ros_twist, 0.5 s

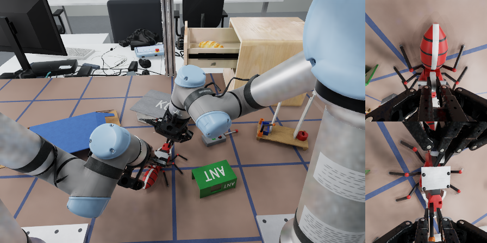R 383 3 78, 19 21 -96, 39 88 27, 17. L 302 59 64, 48 -21 -85, 40 92 0, 11. Camera -168 -14 644, 76 -4 -65, -5 -100 -1

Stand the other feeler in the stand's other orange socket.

right_twist: {linear: {x: -0.001, y: -0.001, z: 0.008}, angular: {x: 0.00, y: 0.00, z: 0.00}}
right_gripper: {position: 0.000}
left_twist: {linear: {x: 0.000, y: 0.000, z: 0.000}, angular: {x: 0.00, y: 0.00, z: 0.00}}
left_gripper: {position: 0.000}
